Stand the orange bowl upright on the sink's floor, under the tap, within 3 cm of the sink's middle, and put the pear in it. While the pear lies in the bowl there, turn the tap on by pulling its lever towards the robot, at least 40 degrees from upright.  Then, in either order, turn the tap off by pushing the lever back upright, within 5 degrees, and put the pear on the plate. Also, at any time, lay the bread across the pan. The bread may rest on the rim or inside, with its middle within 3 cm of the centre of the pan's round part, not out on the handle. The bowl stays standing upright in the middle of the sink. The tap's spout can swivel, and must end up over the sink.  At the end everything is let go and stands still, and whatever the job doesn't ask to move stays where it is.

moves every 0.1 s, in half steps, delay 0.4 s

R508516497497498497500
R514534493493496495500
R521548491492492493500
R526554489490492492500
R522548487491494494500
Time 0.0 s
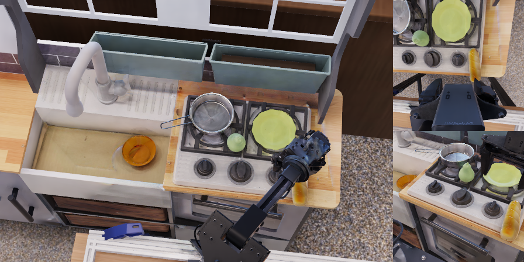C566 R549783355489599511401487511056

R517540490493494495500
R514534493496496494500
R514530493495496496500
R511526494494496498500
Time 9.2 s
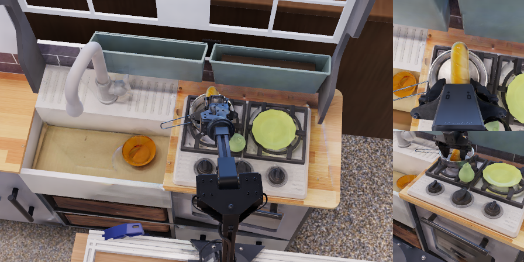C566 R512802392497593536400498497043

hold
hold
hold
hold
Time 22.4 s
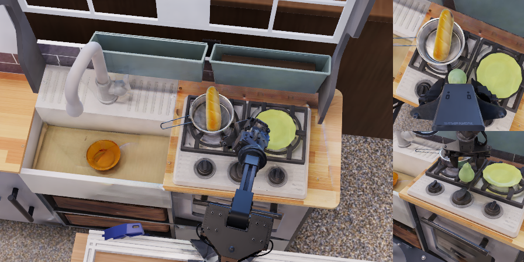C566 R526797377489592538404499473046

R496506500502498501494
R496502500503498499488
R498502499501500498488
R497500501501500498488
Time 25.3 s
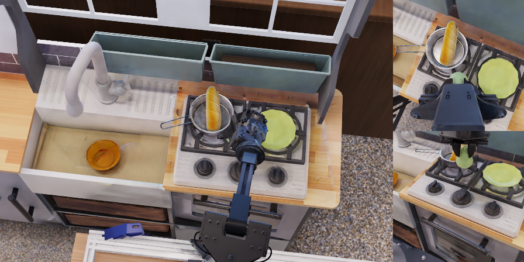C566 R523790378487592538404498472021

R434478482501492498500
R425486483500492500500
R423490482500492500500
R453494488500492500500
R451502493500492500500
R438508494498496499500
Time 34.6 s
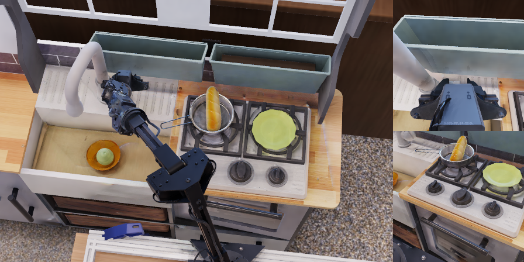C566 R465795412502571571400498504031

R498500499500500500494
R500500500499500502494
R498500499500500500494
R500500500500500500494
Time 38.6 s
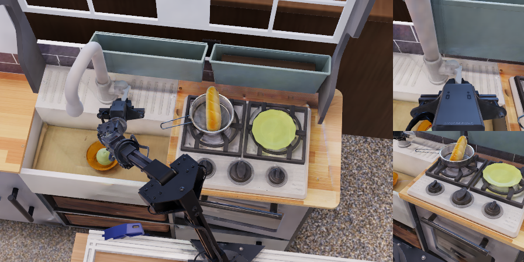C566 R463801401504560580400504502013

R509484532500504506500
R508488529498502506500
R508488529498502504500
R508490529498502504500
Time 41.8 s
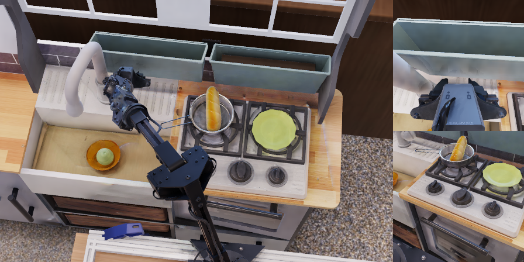C566 R466795413502573568400499505036

R489544459484484496500
R488550456483482495500
R476548453483480500507
R475550449481480499507
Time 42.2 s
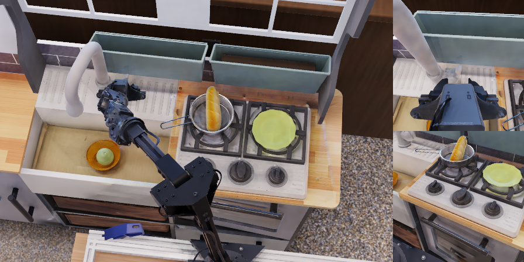C566 R464791404501573568400499503036

R478546452482482497500
R476546453482480497500
R472546452481480499500
R476544453484482498500
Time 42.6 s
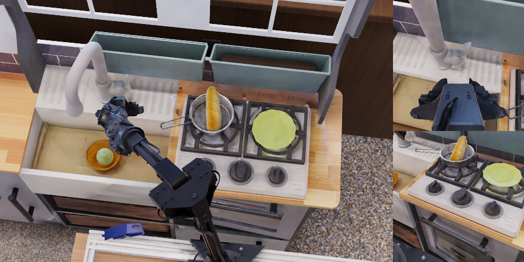C566 R462799396496580560401502490040

R486530471490490498500
R487524478492492499500
R484524481491490501500
R484526481491490501500
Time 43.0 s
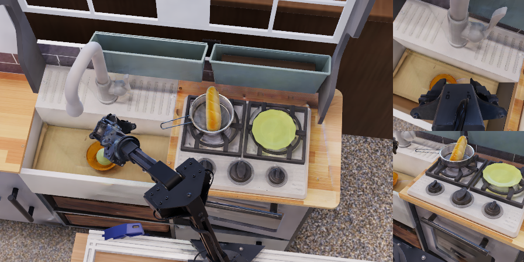C566 R457808387490587548403502476042

R487522484494492500500
R490518487494494500500
R490514487496496500500
R489512489496496500500
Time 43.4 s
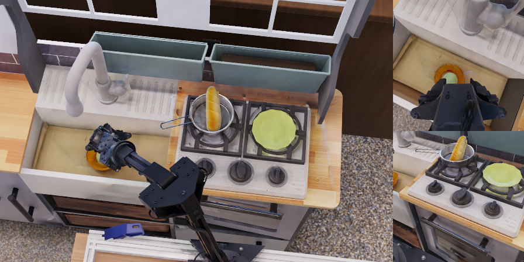C566 R454812382488590542405501469042

R491514490496496500500
R491512490496496500500
R492508493
R493504495
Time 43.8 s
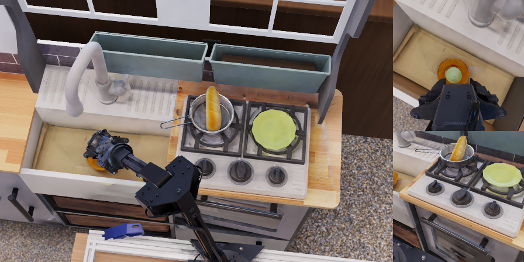C566 R452816380487592537407501464042

R497504497
hold
hold
hold
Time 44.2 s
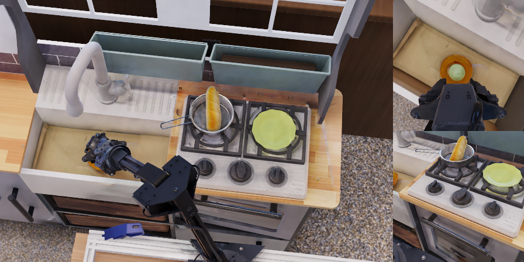C566 R451818378487593535407501462042

R495516507
R495534513
R498540516
R500536515
R501526513
R501522513
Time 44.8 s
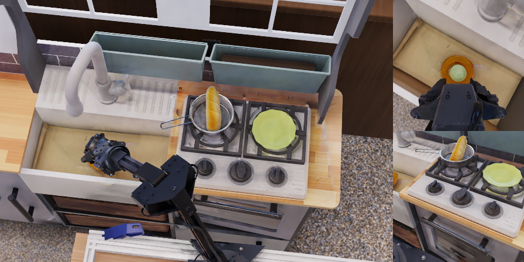C566 R450820379486593535408500461042

R504516512
R504512512
R503506508500502500494
R504502506500502500494
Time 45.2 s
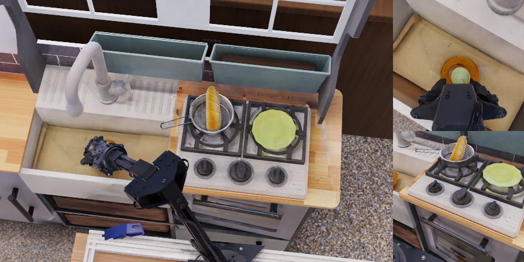C566 R449826380485593533408500461042

R503500503500502500488
R502500505500500500488
R504500506500502500488
R505500504500502500488
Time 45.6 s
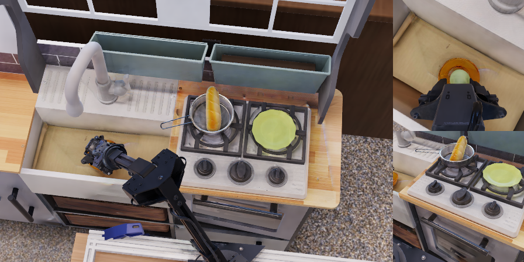C566 R449828381486593533408499462039

R503500503500500500488
R501500503500500500489
R500500500500500500490
R502500501500500500490
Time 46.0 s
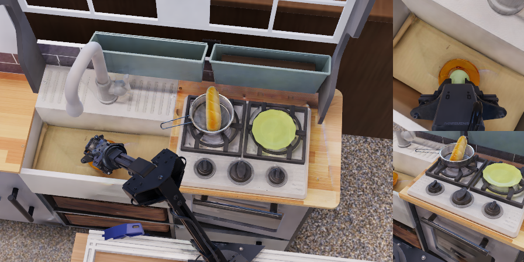C566 R449828381485593534408499462023

R500500500500500500494
R500500500500500500494
R500482500500500500494
R501466498500500500504
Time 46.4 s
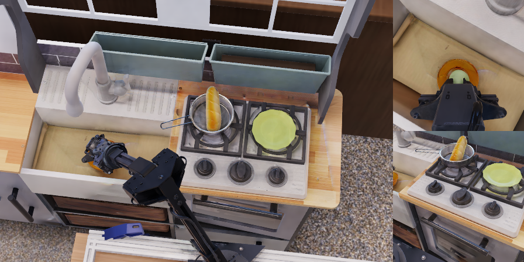C566 R449828382486593534407499462019

R502444501
R500424500
R500448500
R500480500
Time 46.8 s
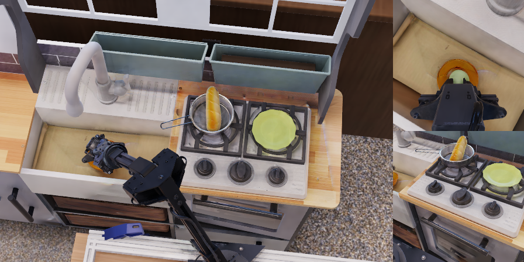C566 R449828382486593534408500461019

R503496499
hold
hold
R507474492498504499500
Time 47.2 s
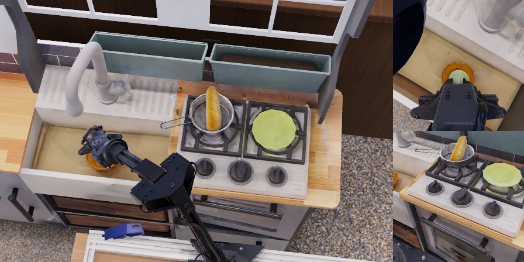C566 R449817382485592535408500461019

R515452491498508499500
R531422489499512502500
R546408486499516502500
R564408491502518501500
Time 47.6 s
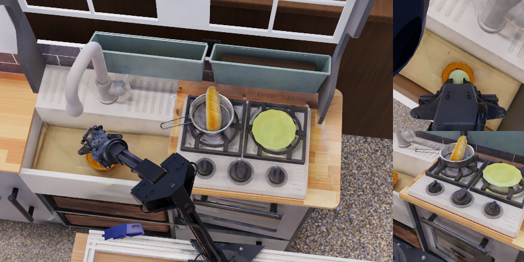C566 R449817382486593534408500461019

R573416495502518501500
R574438498499516502500
R571454501499514502500
R568464497500514500500
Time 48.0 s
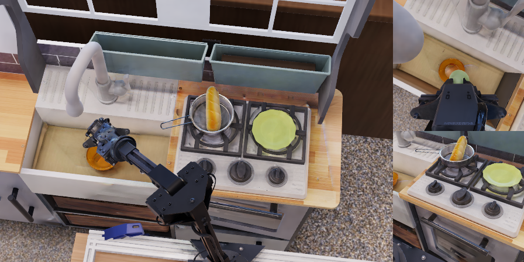C566 R456802380489593535405500469019

R569470500500512500500
R571474501500512500500
R575476502500514500500
R546486499500508500500
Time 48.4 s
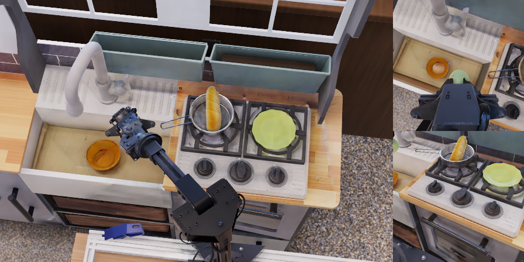C566 R470790380492593536402499480019

R546490499498508499500
R560490501497508501500
R574486504499514502500
R549490501500510500500
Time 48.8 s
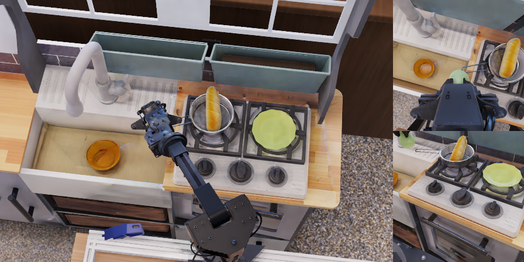C566 R484785380495593537401499487019

R546496499498508499500
R560498501498510499500
R576496503498514499500
R548498500500510500500
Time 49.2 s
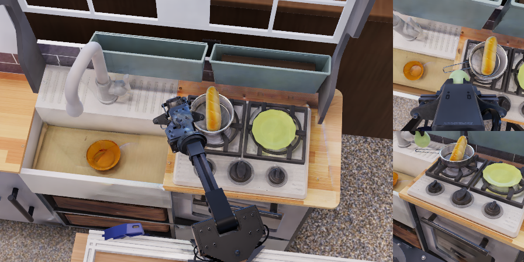C566 R495783381497593536400499493019

R547502502499510502500
R559504503499508502500
R578506506500514500500
R548506504498510499500
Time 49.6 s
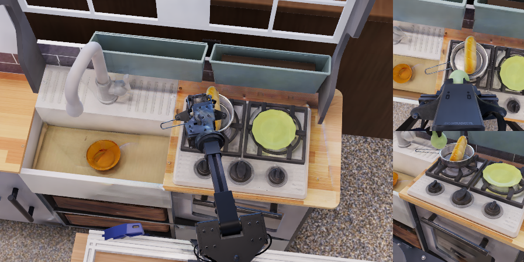C566 R506782382500593536400500499019

R544508503498508499500
R558516506500508500500
R575520507500514500500
R547512506500510500500
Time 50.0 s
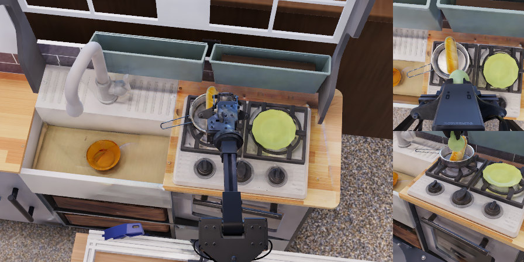C566 R517782382501594535400499505019

R542514508500508500500
R556522510502510501500
R563528508500512500500
R555530507500510500500
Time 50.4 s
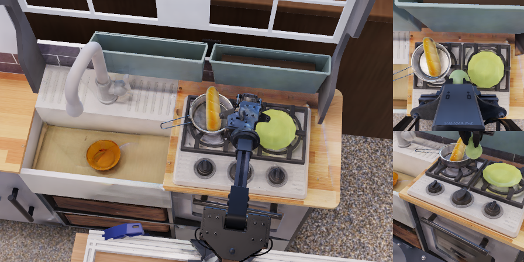C566 R528785382503594533401500511019

R546532510502508501500
R535532505500506500500
R523528503
R514520503
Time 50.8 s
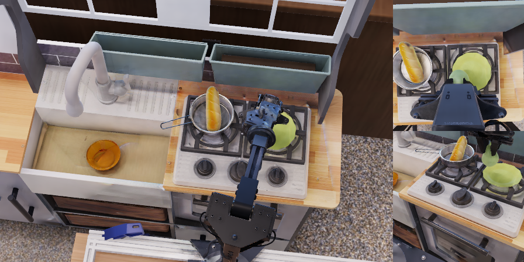C566 R538790384505594533401499517019

R509516504
R506510502503502499522
R504504502503502499523
R500502500502500501514
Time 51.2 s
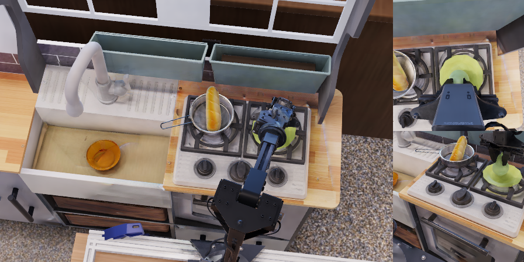C566 R544795385506594532402499519019

hold
hold
hold
hold
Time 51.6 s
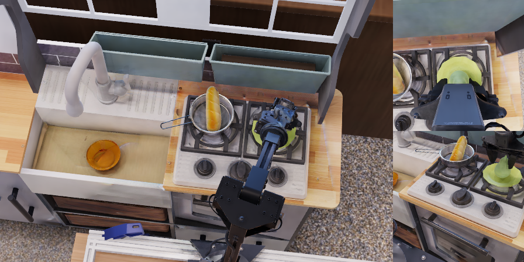C566 R545796385506594533402499520039

R500472500
R502444496
R502410494
R503380497
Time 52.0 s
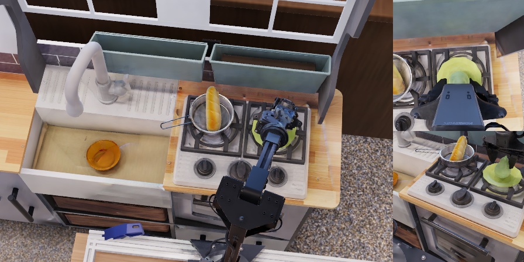C566 R545796385506594534402499520040

R503420499
R503472499
R501496498
hold
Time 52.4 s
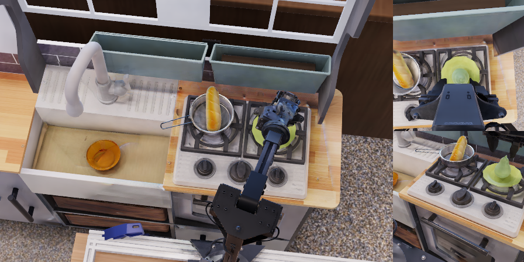C566 R544785385504594533402497520040

R502500496
R502498496
hold
hold
hold
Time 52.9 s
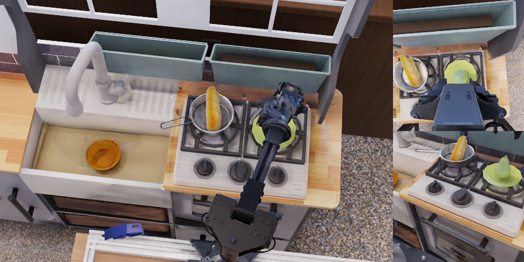C566 R544778385505593536402497520040

hold
hold
hold
hold
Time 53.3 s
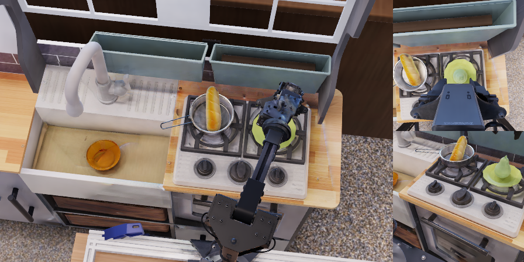C566 R544778384505594535402498520040

hold
hold
hold
hold
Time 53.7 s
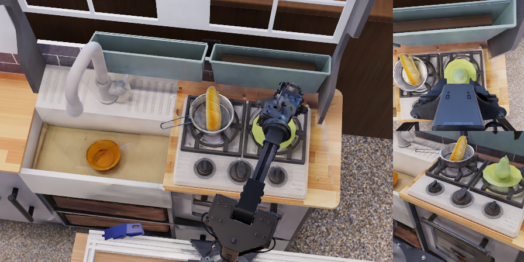C566 R544778384505594535402498520040

hold
hold
hold
hold
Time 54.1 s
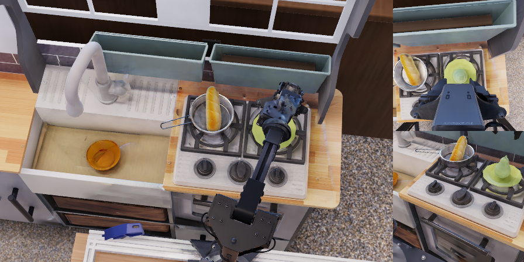C566 R544778384505594535402498520040

done
